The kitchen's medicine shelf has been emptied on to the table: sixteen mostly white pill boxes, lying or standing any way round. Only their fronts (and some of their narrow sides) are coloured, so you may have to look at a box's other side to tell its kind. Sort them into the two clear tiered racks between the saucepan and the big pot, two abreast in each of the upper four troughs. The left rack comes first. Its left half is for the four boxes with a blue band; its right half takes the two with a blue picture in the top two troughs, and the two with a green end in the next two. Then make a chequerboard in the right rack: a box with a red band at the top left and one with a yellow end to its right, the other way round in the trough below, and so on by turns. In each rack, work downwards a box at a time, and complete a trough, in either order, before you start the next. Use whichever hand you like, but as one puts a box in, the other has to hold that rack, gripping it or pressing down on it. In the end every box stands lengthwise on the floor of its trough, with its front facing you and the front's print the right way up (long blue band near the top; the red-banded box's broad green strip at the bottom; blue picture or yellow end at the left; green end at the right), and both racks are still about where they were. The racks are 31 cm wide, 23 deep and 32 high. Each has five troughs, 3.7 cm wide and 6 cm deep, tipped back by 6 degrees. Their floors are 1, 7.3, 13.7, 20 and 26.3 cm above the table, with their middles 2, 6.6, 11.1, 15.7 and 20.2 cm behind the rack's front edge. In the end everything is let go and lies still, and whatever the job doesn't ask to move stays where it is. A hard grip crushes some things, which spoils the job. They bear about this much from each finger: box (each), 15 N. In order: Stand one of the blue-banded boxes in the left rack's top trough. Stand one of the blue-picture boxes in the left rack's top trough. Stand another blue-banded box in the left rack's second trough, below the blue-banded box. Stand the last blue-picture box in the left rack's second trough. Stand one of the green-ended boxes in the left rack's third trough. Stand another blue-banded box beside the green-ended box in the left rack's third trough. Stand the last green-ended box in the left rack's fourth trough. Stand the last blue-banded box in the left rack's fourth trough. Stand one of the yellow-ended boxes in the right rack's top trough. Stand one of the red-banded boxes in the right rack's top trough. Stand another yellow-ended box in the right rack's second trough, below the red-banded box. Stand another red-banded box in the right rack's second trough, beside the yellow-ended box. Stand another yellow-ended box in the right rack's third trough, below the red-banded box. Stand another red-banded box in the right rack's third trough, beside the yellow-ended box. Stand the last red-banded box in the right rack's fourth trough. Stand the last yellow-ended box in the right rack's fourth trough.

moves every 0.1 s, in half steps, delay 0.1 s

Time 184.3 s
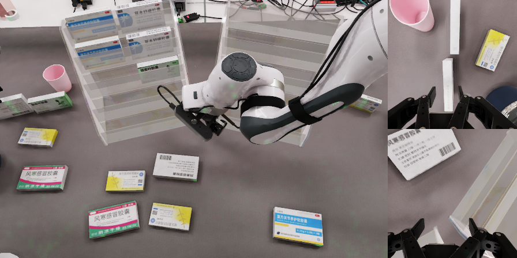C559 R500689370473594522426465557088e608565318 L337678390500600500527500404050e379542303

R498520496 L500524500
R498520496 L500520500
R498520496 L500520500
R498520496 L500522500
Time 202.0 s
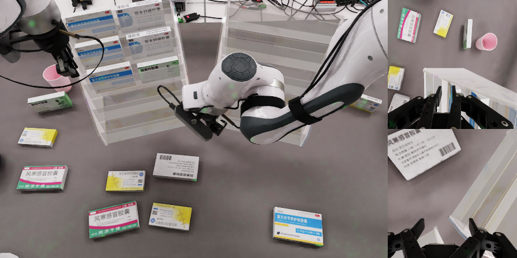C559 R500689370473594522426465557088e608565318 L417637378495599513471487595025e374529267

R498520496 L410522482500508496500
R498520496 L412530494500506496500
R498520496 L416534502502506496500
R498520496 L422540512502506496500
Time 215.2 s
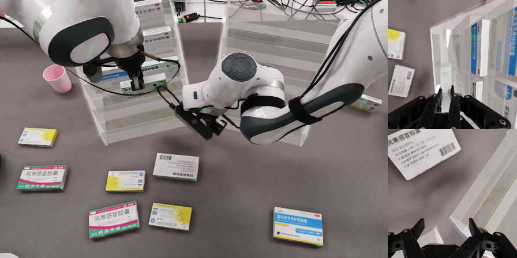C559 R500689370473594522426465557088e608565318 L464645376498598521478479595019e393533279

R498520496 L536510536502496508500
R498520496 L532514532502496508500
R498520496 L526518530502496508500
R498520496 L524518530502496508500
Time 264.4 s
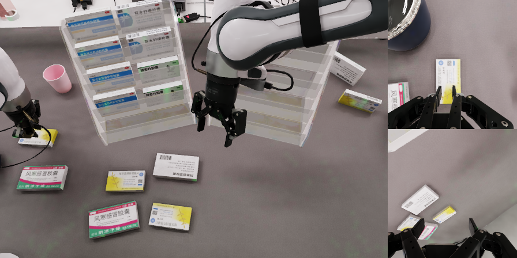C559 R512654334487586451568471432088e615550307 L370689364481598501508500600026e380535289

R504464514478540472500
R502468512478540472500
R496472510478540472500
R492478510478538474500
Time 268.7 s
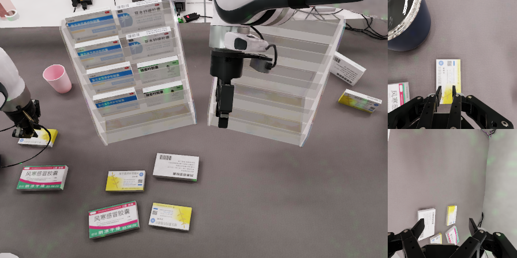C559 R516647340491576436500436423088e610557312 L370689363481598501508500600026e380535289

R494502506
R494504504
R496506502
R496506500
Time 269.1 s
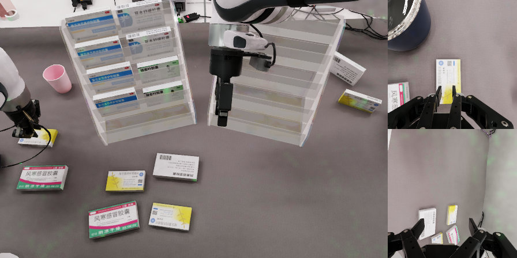C559 R516647341491577436500436423088e609557312 L370689363481598501508500600026e380535289

hold
hold
hold
hold
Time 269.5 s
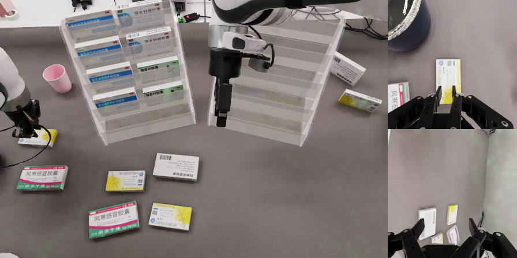C559 R515648341491576436500435424088e609558313 L370689363481598501508500600026e380535289

hold
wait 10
L500500500500500500540
L500500500500500500540
L500500500500500500540
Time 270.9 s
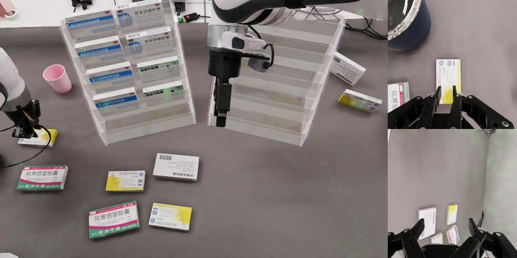C559 R515647341491576436500436424088e609558313 L370689363481598501508500600041e380535289

L500500500500500500537
L500500500500500500523
L500500500500500500510
hold
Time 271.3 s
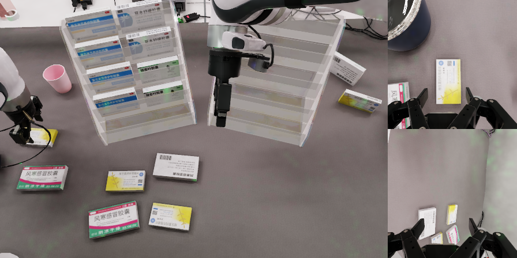C559 R515647341491576436500436424088e609558313 L370689363481598501508500600079e380535289

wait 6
L500516500
L498528502
L498538502
L498538504
L498540508
L498538510
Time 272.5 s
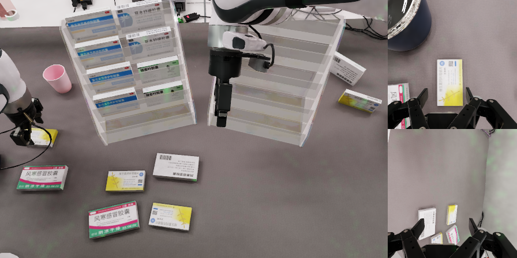C559 R515647341491576436500435424088e609558313 L370692363480598500508501600079e381536291

L498536510
L498536510
L498536510
L498536512
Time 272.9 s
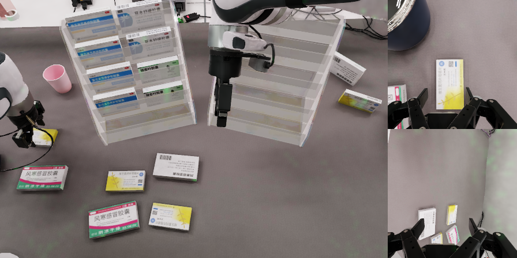C559 R515647341491576436500436424088e609558312 L369695363480598500508502600079e382537294

L498532512
L498526510
L498522510
L500518510
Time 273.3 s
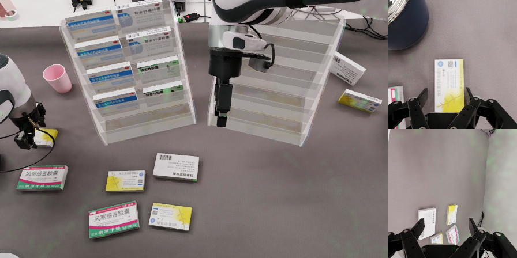C559 R515647341491576436500436424088e609558312 L369697363480598500508502600079e383538296

L500516510
L500516508
L498514506
L498512504
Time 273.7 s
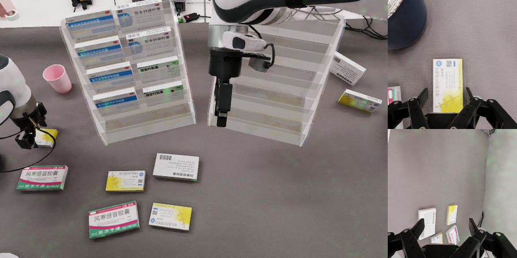C559 R515647341491576436500436424088e609558312 L369698364481598501508501600079e383539297

L498506502
hold
hold
L502496500
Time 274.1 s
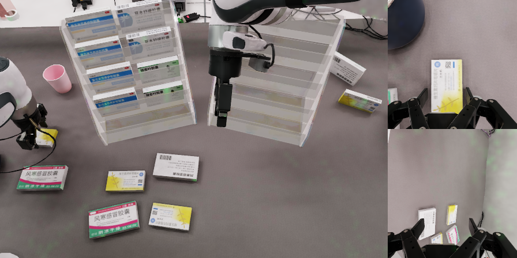C559 R515647341491576436500436424088e609558312 L369699364481598501508500600079e384540298

L502496500
L502496498
L500496498
L500496498
L500496498
L500496498
L500496498
L500496498
L500496498
L500496498
L500496498
L500496498
L500496498
L500498496
L500498496
L500500494
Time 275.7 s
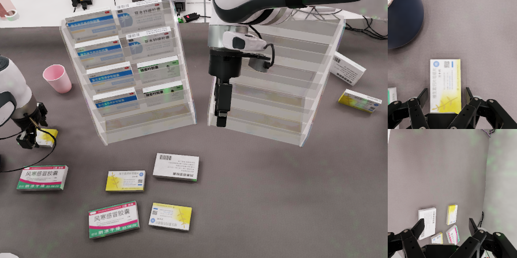C559 R515647341491576436500436423088e609558312 L369699365481598502508500600079e384540298

L500500494
R500500500500500500461 L500500494498500500478
R500500500500500500461 L500500496498500500478
R500500500500500500462 L500500496498500500479
R500500500500500500478
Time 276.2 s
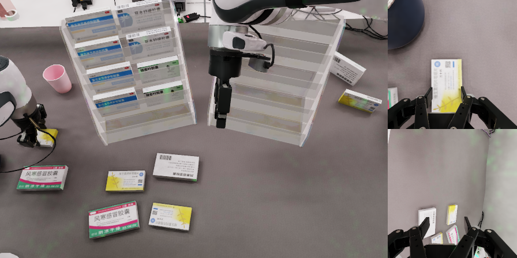C559 R515647341491576436500436423056e609558312 L369699364481598501508501600056e384540298

R500500500500500500493
hold
hold
hold
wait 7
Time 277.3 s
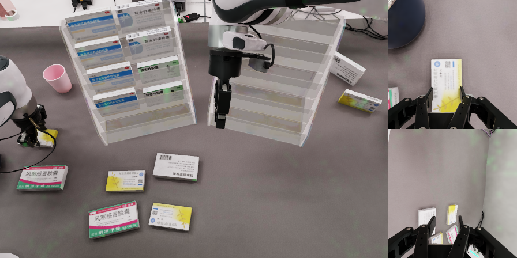C559 R515647341491576436500436423050e609558312 L369699364481598501508501600056e383539297

hold
L500478502502506498500
L500454502502512498500
L512430494504524498500
L524412484504534498500
L526418478504534498500
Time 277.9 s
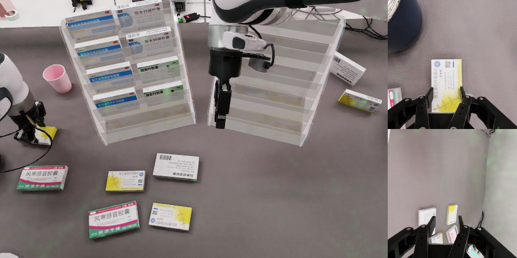C559 R515647341491576436500436423050e609558312 L371692364482598503517500598056e381536291

L542424468506536498500
L556432462506540498500
L556448464506536500500
L564456462506542502500
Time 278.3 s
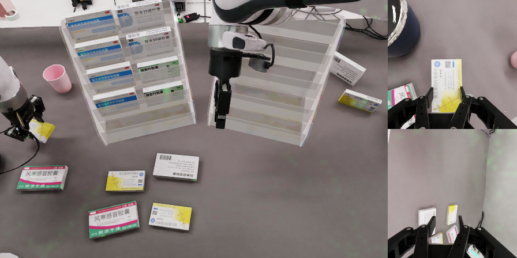C559 R515647341491576436500436423050e609558312 L376683361485599508532498595056e376531280

L566460462506548502500
L572464460508552502500
L576464458508554504500
L580464458510556504500
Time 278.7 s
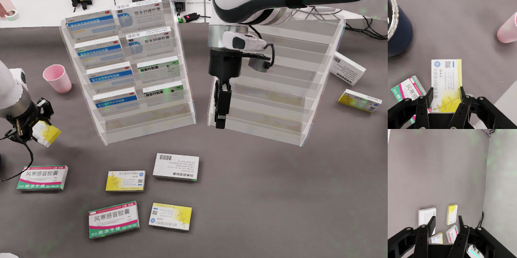C559 R515647341491576436500436423050e609558312 L385677356487598513553496585056e372529270

L584466460512556504500
L584468462512556504500
L586470466512556504500
L590474468514556504500
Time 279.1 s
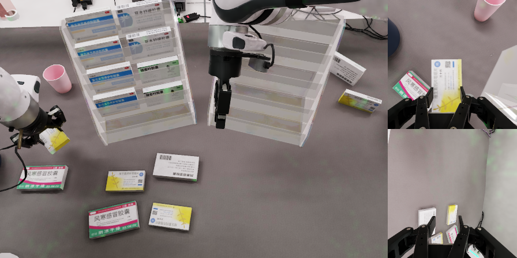C559 R515647341491576436500436423050e609558312 L398672349489597521577495564056e369528260

L594476472514556506500
L596478474514556506500
L598480476514556506500
L600482478516556506500
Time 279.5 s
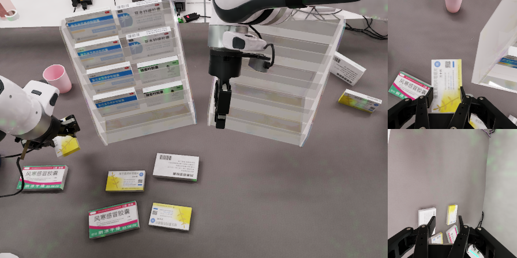C559 R515647341491576436500436423050e609558312 L410669344492595528591496540056e369528256

L600482478516556506500
L602484480514556508500
L604486480514556508500
L606486484516556510500
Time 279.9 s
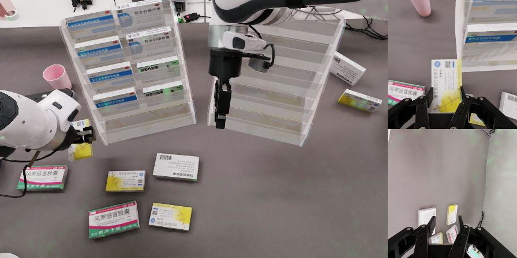C559 R515647341491576436500436423050e609558312 L423668340495593536599500514056e370528254

L610486490516556510500
L614490492516554512500
L616496492516554512500
L616502492514552514500
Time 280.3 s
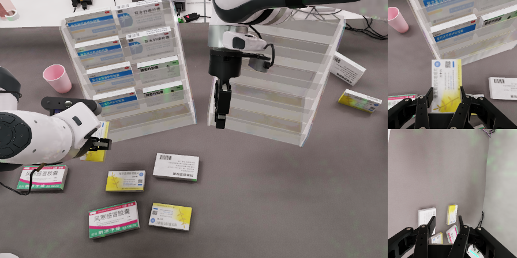C559 R515647341491576436500436423050e609558312 L435664338500589545599507487056e372528254

L616510492514550516500
L618514492514550518500
L620514492514550520500
L622516492514548520500
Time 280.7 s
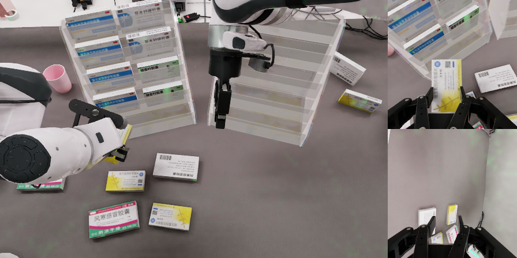C559 R515647341491576436500436423050e609558312 L449663336504585552591518464056e377528257

L622516492514550522500
L620516490516550522500
L620516490516550524500
L620518488516548524500
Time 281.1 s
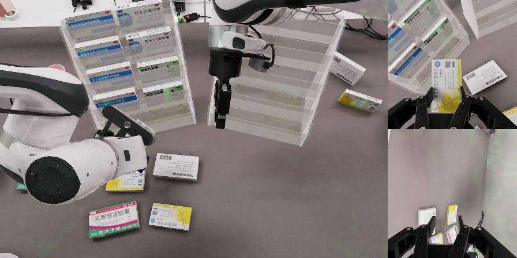C559 R515647341491576436500436423050e609558312 L462662335506581559577533446056e383529261

L622518488516548524500
L622518488516548526500
L622520486518548526500
L622520486518548526500
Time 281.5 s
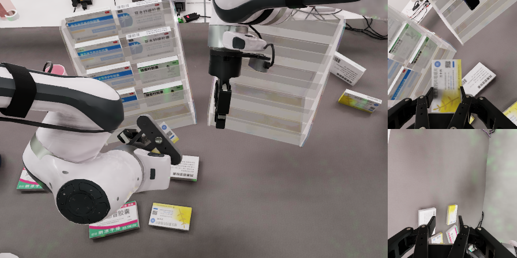C559 R515647341491576436500436423050e609558312 L474661334509577564561546436056e389530264

L624520486518548526500
L624518488518546528500
L622518490518544528500
L596520490514534520500
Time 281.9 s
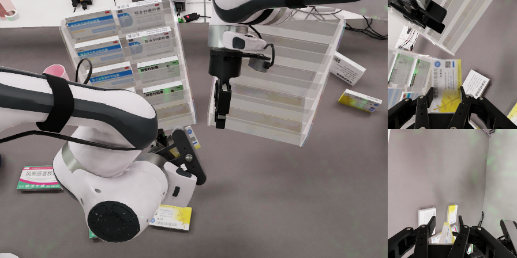C559 R515647341491576436500436423050e609558312 L487659333512571569538561430056e396532268

L590520492512530516500
L582520494512528516500
L578516494512526516500
L572518492510522512500
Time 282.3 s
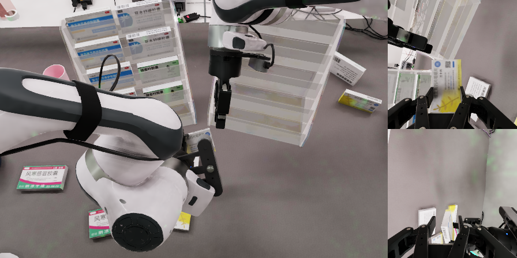C559 R515647341491576436500436423050e609558312 L497658333514567572520570431056e402534270

L566516494508522510500
L558516496508520510500
L552514498508518510500
L548514498506518508500
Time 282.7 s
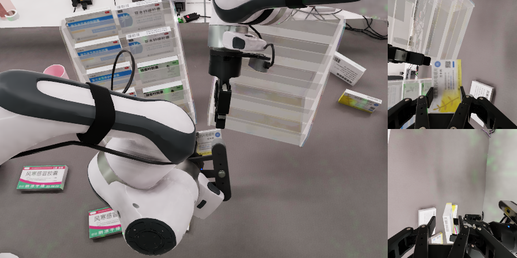C559 R515647341491576436500436423050e609558312 L502656334515565574510574433056e404535271

L548514496506518508500
L548516496506518508500
L546516496506516506500
L542520494504512504500
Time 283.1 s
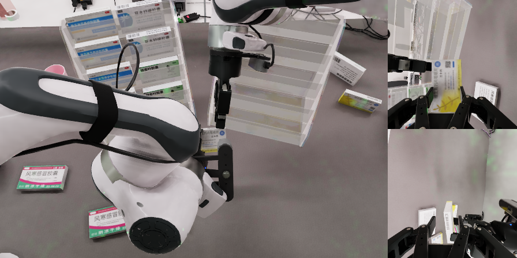C559 R515647341491576436500436423050e609558312 L504654335516564575503576435056e405535271

L538524492502510502500
L536526490502508500500
L534528490502508500500
L534528490502508498500
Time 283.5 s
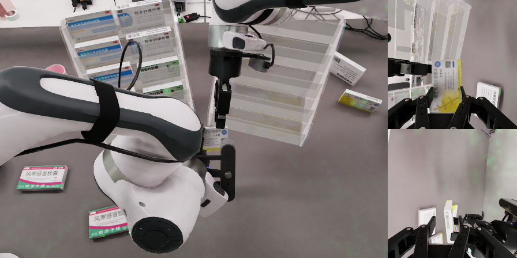C559 R515647341491576436500436423050e609558312 L504654335516563576502576435056e405535272

L534528490500508498500
L528526490
L520522494
L510512500
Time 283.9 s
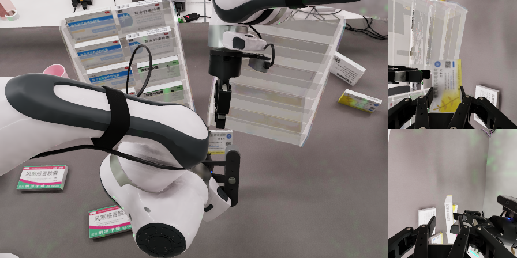C559 R515647341491576436500436423050e609558312 L508656334519563575499577436056e407537273

L504504502
L498496502
L496492500
L496494498
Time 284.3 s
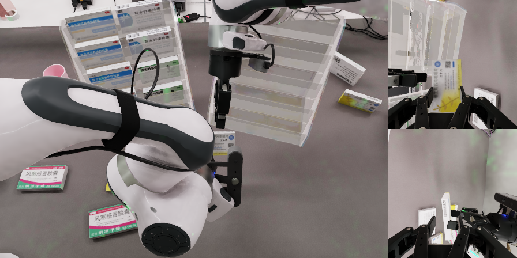C559 R515647341491576436500436423050e609558312 L509658334519563575500577436056e410538274

L496494496
L496494496
L496494496
L494494498
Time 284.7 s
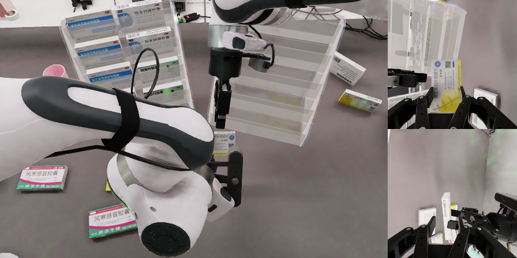C559 R515647341491576436500436423050e609558312 L510658334519563575500576435056e409538274

L494494498
L492496498
L492500498
L492502498
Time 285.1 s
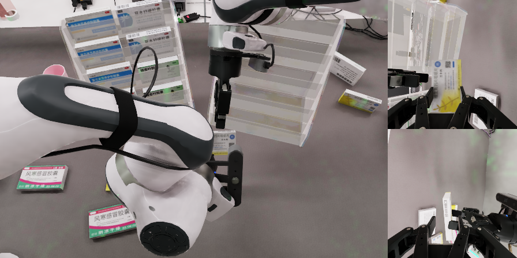C559 R515647341491576436500436423050e609558312 L509657334520563575500576436056e409537273

L496502498
hold
hold
hold
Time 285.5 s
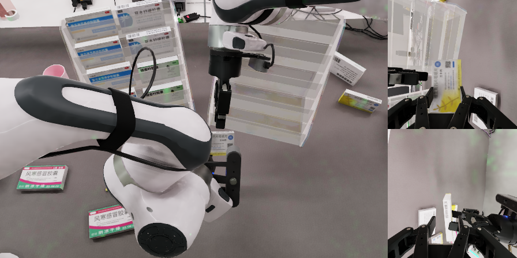C559 R515647341491576436500436423050e609558312 L509657334520563575500576436056e408537273

L502488510500504496500
L504476520500510492500
L502466530500508492500
L496462536
L494470528
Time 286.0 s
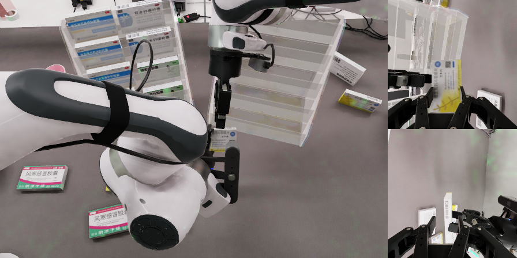C559 R515647341491576436500436423050e609558312 L510654337525562574501576435056e407536273

L496482516
L496496508
L496502504
L498504504
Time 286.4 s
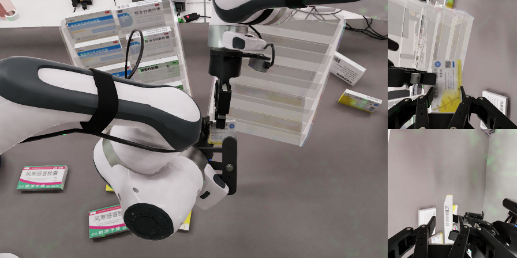C559 R515647341491576436500436423050e609558312 L509651338525562574502576436056e405535272

L500502504
L500502506
L500502504
hold
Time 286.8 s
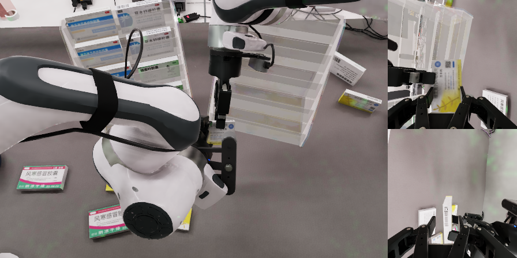C559 R515647341491576436500436423050e609558312 L509652339525562574500576436056e405535272

hold
L504500498
L504500498
hold
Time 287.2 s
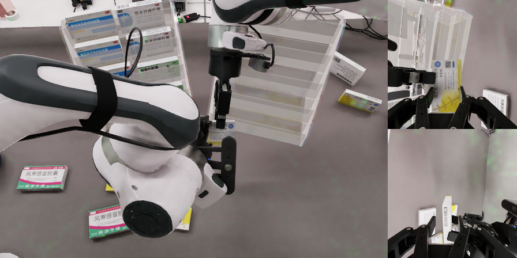C559 R515647341491576436500436423050e609558312 L509652339525562574500576435056e404535273

hold
hold
hold
R500500500500500500464
R500500500500500500464
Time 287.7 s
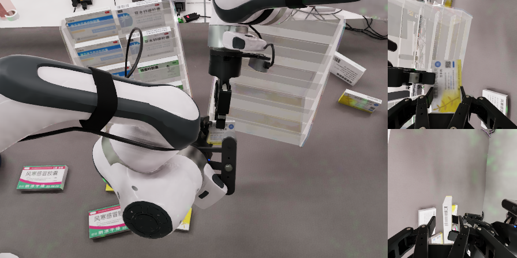C559 R515647341491576436500436423049e609558312 L509652339525562574500576435056e404535273

R500500500500500500464
R500500500500500500480
hold
hold
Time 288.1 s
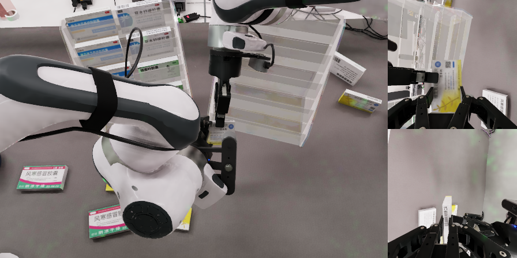C559 R515647341491576436500436423013e609558312 L509652339525562574500576435056e405535273

hold
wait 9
L502500502502500500532
L500500502502500500532
L500500502502500500530
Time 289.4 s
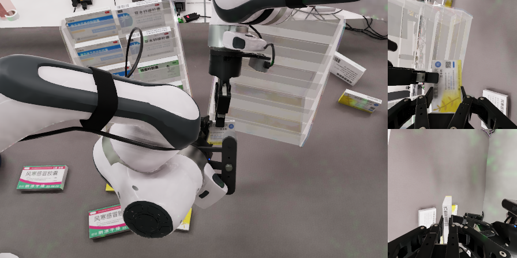C559 R515647341491576436500436423013e609558312 L509651339525562574500577436065e405535273

L500504498500500500516
L498506496
L498506496
L498504496
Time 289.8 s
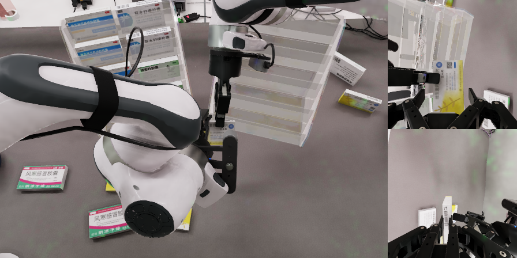C559 R515647341491576436500436423013e609558312 L509651339525562574500577436088e405536273

hold
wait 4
L496490488
L492482478
R512504522504502498500 L488472468500500502500
